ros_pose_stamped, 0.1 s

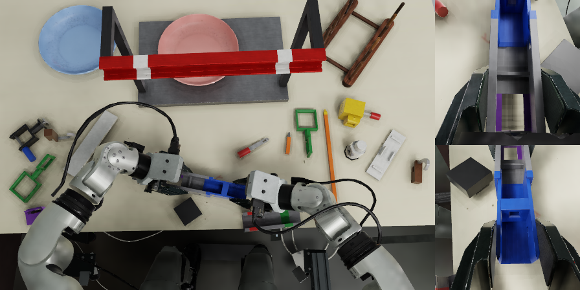R 265 -56 53, 15 85 -51, 98 -18 0, 31. L 284 49 48, -14 -76 -64, -98 18 1, 38. Camera 136 -21 830, 28 1 -96, 2 -100 0
right_pose: {position: {x: 0.2650, y: -0.0564, z: 0.0529}, orientation: {x: -0.667, y: -0.556, z: -0.380, w: 0.317}}
right_gripper: {position: 0.0312}
left_pose: {position: {x: 0.2841, y: 0.0489, z: 0.0476}, orientation: {x: 0.580, y: -0.695, z: 0.270, w: 0.328}}
left_gripper: {position: 0.0380}

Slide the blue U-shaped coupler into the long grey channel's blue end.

right_pose: {position: {x: 0.2662, y: -0.0479, z: 0.0529}, orientation: {x: -0.667, y: -0.557, z: -0.380, w: 0.317}}
right_gripper: {position: 0.0000}
left_gripper: {position: 0.0000}
